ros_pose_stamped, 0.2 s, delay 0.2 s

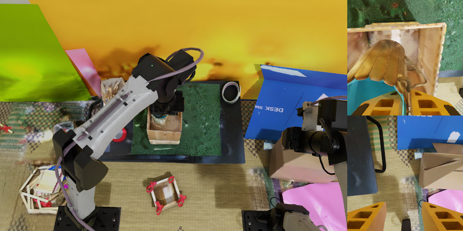R 227 -328 396, 41 -3 -91, -9 -100 -1, 35. L 309 51 401, 14 -8 -99, -1 -100 8, 5. Camera -30 36 1069, 43 0 -90, 2 -100 1
right_pose: {position: {x: 0.2271, y: -0.3277, z: 0.3959}, orientation: {x: 0.976, y: -0.047, z: 0.211, w: 0.004}}
right_gripper: {position: 0.0349}
left_pose: {position: {x: 0.3086, y: 0.0508, z: 0.4005}, orientation: {x: 0.997, y: -0.003, z: 0.072, w: 0.040}}
left_gripper: {position: 0.0049}

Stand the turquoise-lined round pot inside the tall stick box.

right_pose: {position: {x: 0.2273, y: -0.3275, z: 0.3958}, orientation: {x: 0.976, y: -0.047, z: 0.210, w: 0.004}}
left_pose: {position: {x: 0.3017, y: 0.0535, z: 0.3798}, orientation: {x: 0.998, y: -0.002, z: 0.049, w: 0.036}}
left_gripper: {position: 0.0000}
